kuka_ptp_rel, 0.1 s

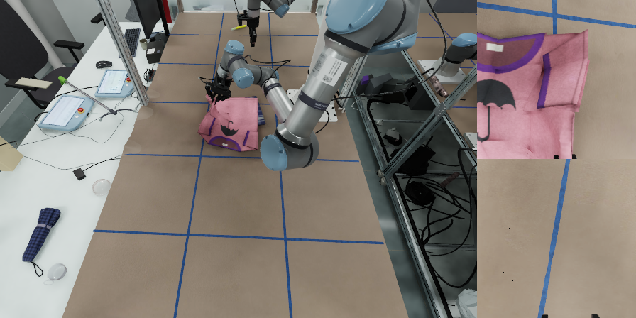R joints 41 -98 125 -81 117 48, 345 -435 141, 0 0 -100, 16 -99 0, 44. L joints -38 -124 -105 -91 -97 -152, 540 175 174, 37 -1 -93, 93 -5 37, 12. Camera 379 1116 1001, 3 -58 -81, -100 -3 -1

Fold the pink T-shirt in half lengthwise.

R: GRIP(44.0)
L: PTP_REL {A1 3.73, A2 2.65, A3 -1.95, A4 -1.03, A5 4.31, A6 -2.20}
L: GRIP(0.0)
